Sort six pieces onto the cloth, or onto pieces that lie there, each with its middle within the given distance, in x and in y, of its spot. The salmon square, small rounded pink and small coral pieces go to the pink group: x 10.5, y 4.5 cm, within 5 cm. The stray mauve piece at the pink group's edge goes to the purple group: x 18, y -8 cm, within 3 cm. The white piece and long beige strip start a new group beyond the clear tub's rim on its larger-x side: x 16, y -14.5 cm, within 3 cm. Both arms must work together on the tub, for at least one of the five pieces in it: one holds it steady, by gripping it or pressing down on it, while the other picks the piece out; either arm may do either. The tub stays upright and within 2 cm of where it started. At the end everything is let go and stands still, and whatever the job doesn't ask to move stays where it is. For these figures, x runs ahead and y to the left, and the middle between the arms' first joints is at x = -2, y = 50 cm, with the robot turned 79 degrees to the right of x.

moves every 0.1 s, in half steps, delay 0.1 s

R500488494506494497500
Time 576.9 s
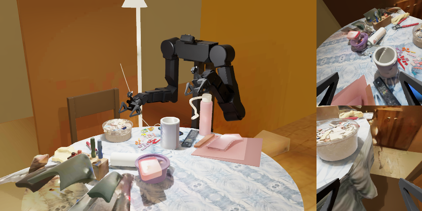C520 R445692722439539431426501567099e517687818 L543637657437539433440531574099e623680700

R499476490513490496495
R491448470516482499495
R489434450518476499490
R490438439520476498490
R492448439521476497490
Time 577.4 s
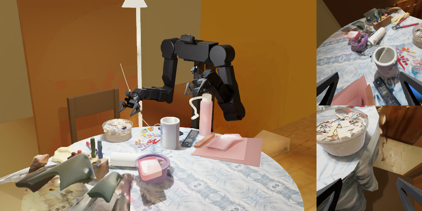C520 R446688717451556433418497557088e507686813 L543637657437539433440531574099e623680700

R495460439521474497490
R491470440524476497490
R491482440527476494490
R492482436526476492490
R487484439527478494490
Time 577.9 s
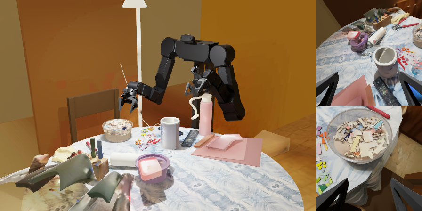C520 R447680702470573438407493536068e488681797 L543637657437539433440531574099e623680700

R488486440527476494490
R490490439527476491490e419438436
R491494437527478491490e420430435
R485500446530480494490
R485504448529482493490
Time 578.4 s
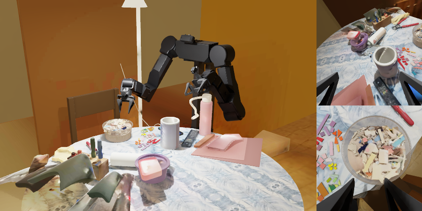C520 R448675686488587452401494513047e471668779 L543637657437539433440531574099e623680700

R490508452524484491490e444426446
R499510452523482492490e445422450
R491518467520486498492
R481526482519492496500
R490532490512496495500e478462485
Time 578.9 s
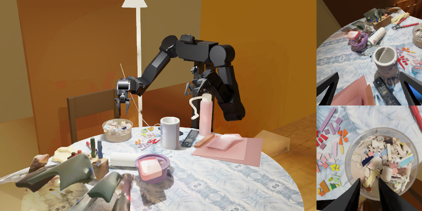C520 R447676675499594467400498497030e460653767 L543637657437539433440531574099e623680700

R498530489e478468494
R493516498504500504500
R479512506
R481514504
R486512502e477472505
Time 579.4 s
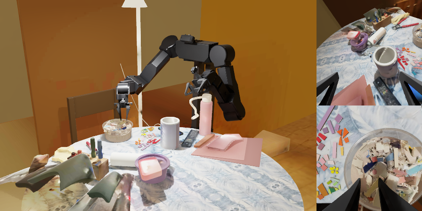C520 R449682672502595470400501495029e458649765 L543637657437539433440531574099e623680700

R487510501e474468505
R477508505504500507500
R479510503
R484514504
R487510504e489484502
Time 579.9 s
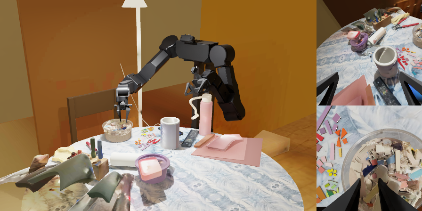C520 R449684671502595470400500495029e455645764 L543637657437539433440531574099e623680700

R490504504e489484502
R484498506
R479494506
R481496506
R481496506
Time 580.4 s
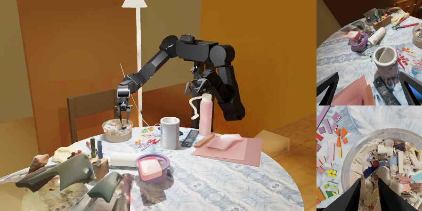C520 R449685671502596471400500494029e455644764 L543637657437539433440531574099e623680700

R486498505
R493500501
hold
hold
hold
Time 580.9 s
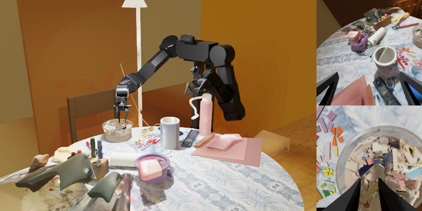C520 R447685672500596471400499495029e454643765 L543637657437539433440531574099e623680700

hold
R496506493
R493514487
R496516490
R505516493
R514512492e497490491
R516514491e496488493
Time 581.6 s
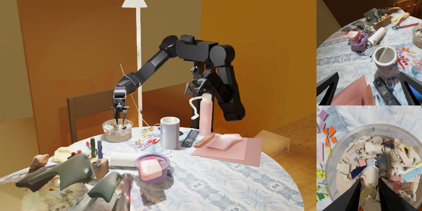C520 R444688671500596471400500497029e453642764 L543637657437539433440531574099e623680700

R510510496
R500506500
R500506500
R500506500
R503504500
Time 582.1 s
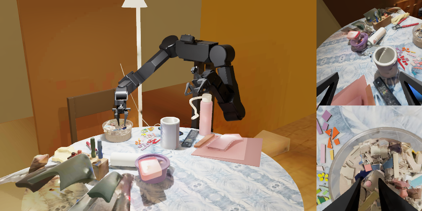C520 R446689670501596471400499495029e453641763 L543637657437539433440531574099e623680700

R503504500
R503504500501500499495
R503504500501500499495
R501504499500500500490
R503504500500500500490
R504504502501500499490
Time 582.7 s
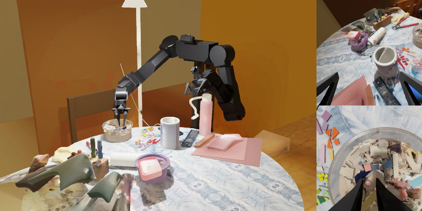C520 R446689670501596471400499495018e453641763 L543637657437539433440531574099e623680700

R503504500501500499493
R503504500500500500494
R501504501500500500495
R501502501500500500495
R501500499500500500495
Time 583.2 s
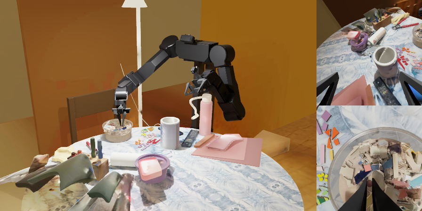C520 R446689670501596471400499495008e453641763 L543637657437539433440531574099e623680700

R501500499500500500495
R500492500500500500505
R500484500
R501478499
R504472496e486478502
R503474494e486478502
R492474497497496506500
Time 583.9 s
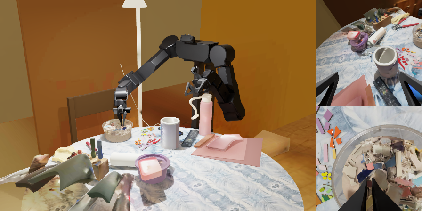C520 R447689671503596473400502497008e453640763 L543637657437539433440531574099e623680700

R493480498
R494486500
R494486500
R494486500
R496488498
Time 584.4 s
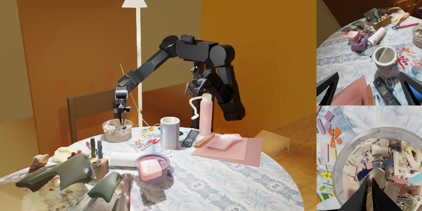C520 R446687671502596472400501496008e452638763 L543637657437539433440531574099e623680700

R497490497
R500494497
hold
hold
hold
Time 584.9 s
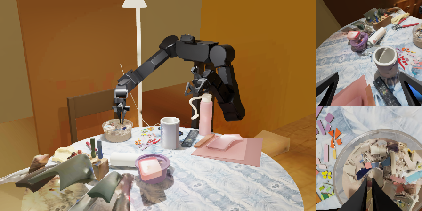C520 R446686670501596471400500496008e451638763 L543637657437539433440531574099e623680700

R501488501
R503476500
R528464504
R553458508
R558472506e491494514
R568492511497496497500e492498512
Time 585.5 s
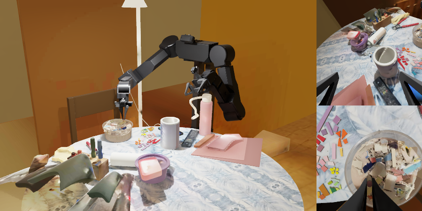C520 R451678671500596471400499497008e451637764 L543637657437539433440531574099e623680700

R563508526
R579498520
R565506511499494499500
R566526515500494497500e499500501
R570530517e499496499
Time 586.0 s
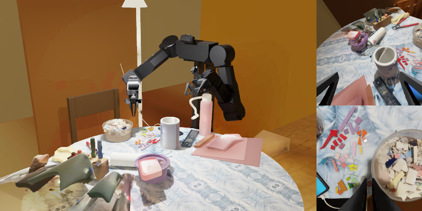C520 R464677674500595469400500497008e450638767 L543637657437539433440531574099e623680700

R574528524504494502500
R567526514
R572548515e514520492
R562552516504496496500e509508492
R550550513506494497500
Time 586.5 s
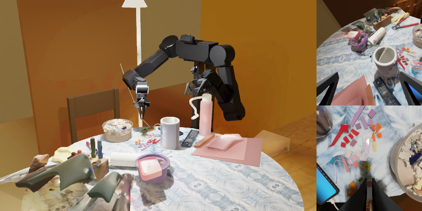C520 R477683678499595470400498498008e451639767 L543637657437539433440531574099e623680700

R542546504
R539558507
R544566509504496496500
R537556501e515514486
R527548497e512508483
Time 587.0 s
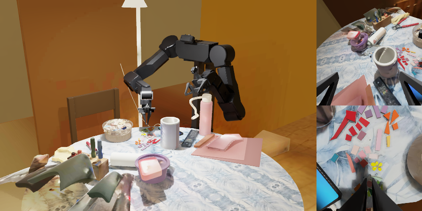C520 R482693680500595470400499497008e452642767 L543637657437539433440531574099e623680700

R520542501
R514532492
R519526494
R523528498
R523530501
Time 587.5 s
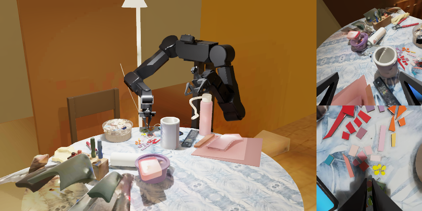C520 R482699680499595470400498497008e453643766 L543637657437539433440531574099e623680700

R523530501
R521530499
R521528497
R521528497
R521528499
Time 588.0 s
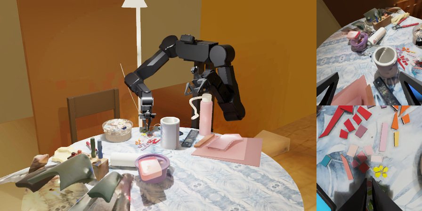C520 R482702680500595470400499497008e454644766 L543637657437539433440531574099e623680700

R521524499
R521520499
R523516498
R523516498
R523516498
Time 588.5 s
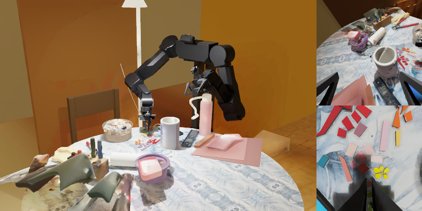C520 R482703680500595470400499497008e454645766 L543637657437539433440531574099e623680700

R518512499
R507506499
hold
R501500499500500500514
R503498500499500499513
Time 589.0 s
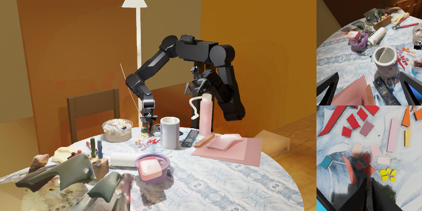C520 R485705680501596471400500496009e455646765 L543637657437539433440531574099e623680700

R503498500499500499510
Re497494497
Re497492497
hold
R494494497
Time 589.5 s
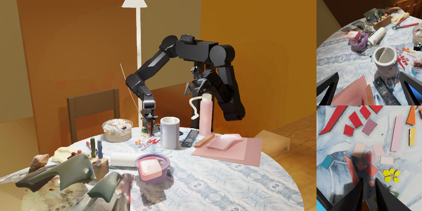C520 R486706680501596471400500496020e456646765 L543637657437539433440531574099e623680700

R494494497
R493494498
R493494498
R497496500
hold
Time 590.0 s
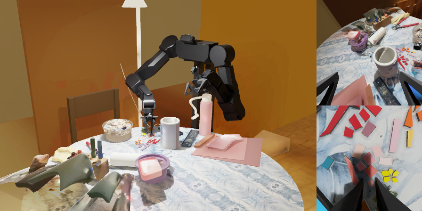C520 R485705680501596471400500496020e455645765 L543637657437539433440531574099e623680700

hold
hold
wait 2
R497488500
R499476501
R493440498499496501500
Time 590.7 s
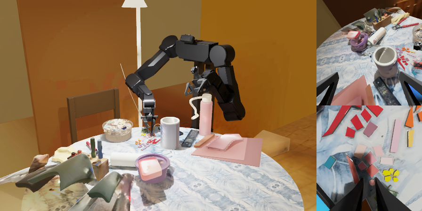C520 R486704680502596471400500496020e455644764 L543637657437539433440531574099e623680700

R487414495499494501500
R459394486497492503505
R440388477496492501505
R419414474494496503505
R413444474496500501500
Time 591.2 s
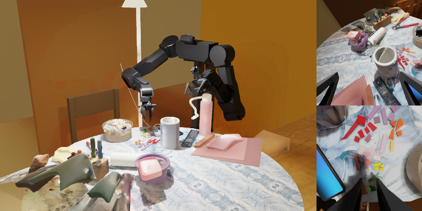C520 R482684678504596472401500485024e449634763 L543637657437539433440531574099e623680700

R413472480500502500500e479448501
R434486488e484456501
R423488487503504506500
R425500487504498502500
R425506487
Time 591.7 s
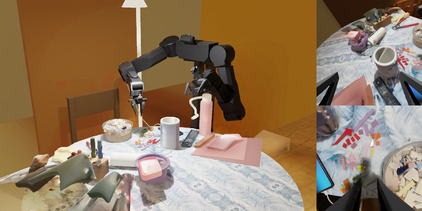C520 R469676673506595470402500480025e445623763 L543637657437539433440531574099e623680700

R426500482501504501500
R431504479500498500500
R424512480
R439512478503502500500
R460514477
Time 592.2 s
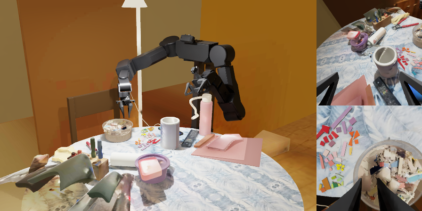C520 R452677670506596471402500478025e445618761 L543637657437539433440531574099e623680700

R465516477501500501500
R478522482
R489526485
R500522489
R505522490
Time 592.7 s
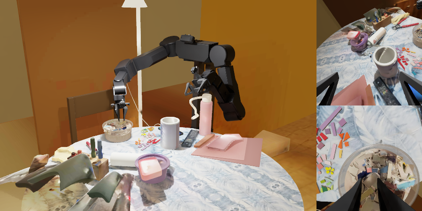C520 R446680666506595471402500478025e447617756 L543637657437539433440531574099e623680700

R505524493
R504524496
R506524495
R507526493
R507524496
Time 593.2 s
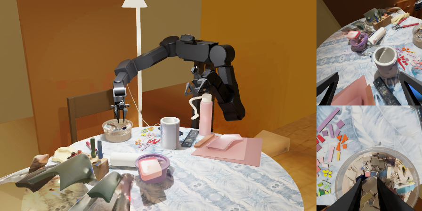C520 R446682664506595470402499478025e448617754 L543637657437539433440531574099e623680700

R509526497
R509528497
R510528499
R511524500
R510522505
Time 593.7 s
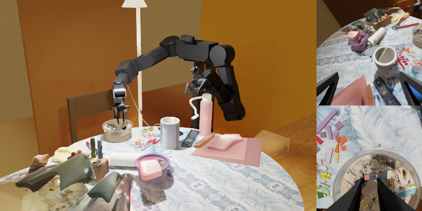C520 R446683663505595470402499478025e449618753 L543637657437539433440531574099e623680700

R508522503
R508522503
R508522503
R508516503
R506506500
hold
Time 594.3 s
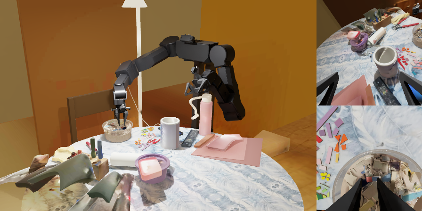C520 R447686664506596471402499478025e450619752 L543637657437539433440531574099e623680700

hold
R499504499500496500507
R499510499500492500507
R496512501500496500505
R494510503
R497512503
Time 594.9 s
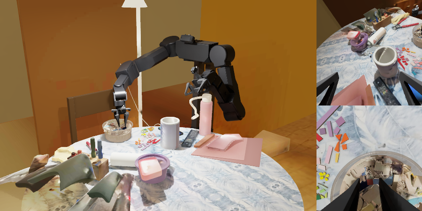C520 R447687663507596471403499474032e451619751 L543637657437539433440531574099e623680700

R497514503
R500516503
R501512501
R500508503
R500506503
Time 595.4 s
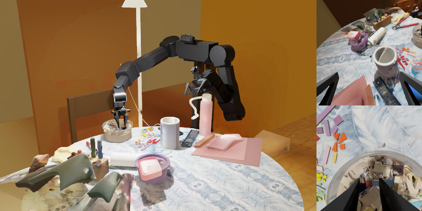C520 R447689663507595471403499474032e451620751 L543637657437539433440531574099e623680700

R500506503
R500506503
R500506503501500499495
R500506503501500499495
R500504503503502500490
R500504503503502500490
R501504504501500499490
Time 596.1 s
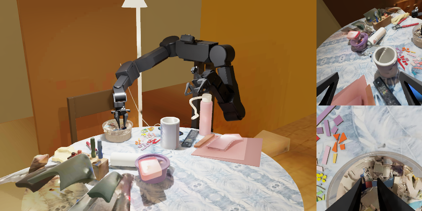C520 R447689663507596471403499474023e451620750 L543637657437539433440531574099e623680700

R500506503500500500490
R497506506500502500492
R497506506501502499494
R497506506501500499495
R497504506500500500495
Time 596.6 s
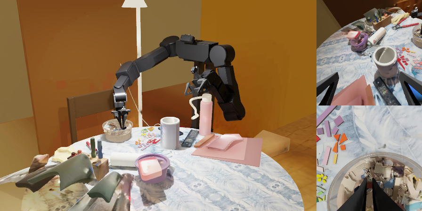C520 R447689663507595471403500474009e452620750 L543637657437539433440531574099e623680700

R496504504501500501495
R500496503501500499505
R501488501
R500480503
R500472500
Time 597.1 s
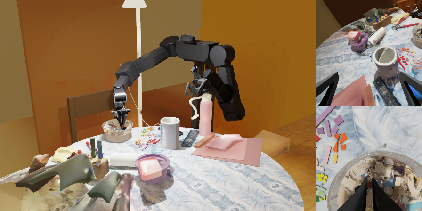C520 R447689663507596472403500475009e452620750 L543637657437539433440531574099e623680700

R497474497
R495474494
R492476494
R492476494
R492476494
R492476494
R493476493
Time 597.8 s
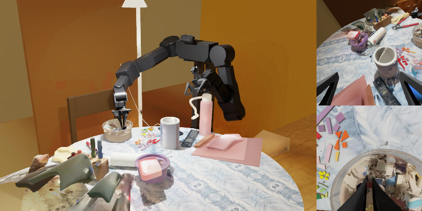C520 R448689664508596474403501474009e451620751 L543637657437539433440531574099e623680700

R497482494
R499484493
R496484493
R495488494
R497494497
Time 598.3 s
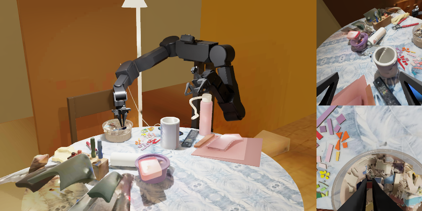C520 R448687664507596473404500474009e451619751 L543637657437539433440531574099e623680700

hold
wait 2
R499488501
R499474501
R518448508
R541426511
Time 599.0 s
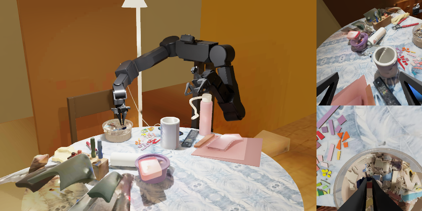C520 R447684665507596474403501475009e450618753 L543637657437539433440531574099e623680700

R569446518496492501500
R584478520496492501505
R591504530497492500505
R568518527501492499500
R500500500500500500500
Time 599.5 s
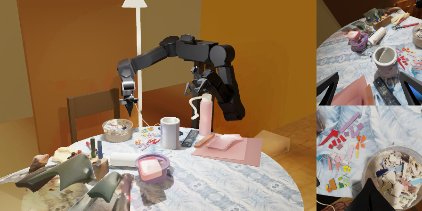C520 R460674669507595471403499475000e445618760 L543637657437539433440531574099e623680700

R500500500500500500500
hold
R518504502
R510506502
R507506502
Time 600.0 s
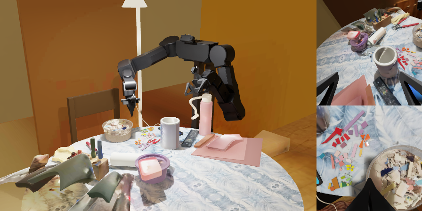C520 R461674670507595471403500475000e445619761 L543637657437539433440531574099e623680700

R507506502
R500508503501510501514
R490508504500524500508
R487510507501530499509
R485514511501534499500
R483514508501534499509
